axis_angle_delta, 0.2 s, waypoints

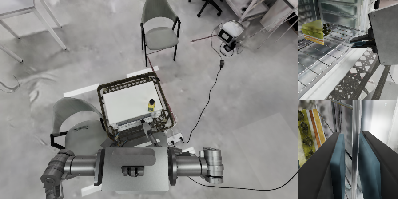R 324 -8 121, 81 45 -37, -36 -12 -93, 9. L 173 147 227, 76 -62 -17, -63 -77 -1, 82. Camera 59 -47 1412, 34 -1 -94, 0 -100 2

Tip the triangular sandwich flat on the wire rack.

right position: 1.3 0.5 0.0; rotation: 0.08 0.66 0.75 0.6; gripper: 0.0
left position: -0.8 1.0 0.0; rotation: 0.79 0.60 -0.10 1.1
